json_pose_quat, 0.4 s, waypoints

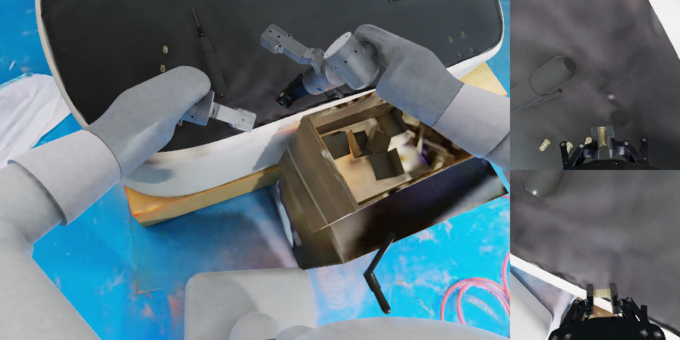R 585 -30 834, 33 21 -92, 78 -61 14, 19. L 575 206 816, 54 0 -84, -81 26 -52, 10. Camera 154 193 1486, 33 -19 -92, -8 -98 17
{"right": {"position": [0.585, -0.030, 0.834], "rotation": [0.021, -0.874, -0.441, -0.200], "gripper": 0.019}, "left": {"position": [0.575, 0.206, 0.816], "rotation": [0.221, -0.584, 0.762, -0.172], "gripper": 0.010}}

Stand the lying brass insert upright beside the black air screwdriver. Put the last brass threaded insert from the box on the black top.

{"right": {"position": [0.598, -0.001, 0.794], "rotation": [0.020, -0.888, -0.413, -0.202], "gripper": 0.000}, "left": {"position": [0.584, 0.203, 0.820], "rotation": [0.264, -0.490, 0.826, -0.087], "gripper": 0.000}}
